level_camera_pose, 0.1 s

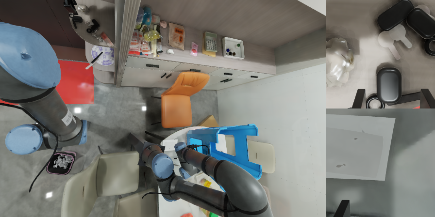R 569 965 -292, 8 100 1, 100 -8 6, 76. L -201 754 577, 16 99 2, 13 0 -99, 50. Camera 878, 37 93 7, 93 -37 0
R642741177508600501600492506076 L450688394516599502513500401050

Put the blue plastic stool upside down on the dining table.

done
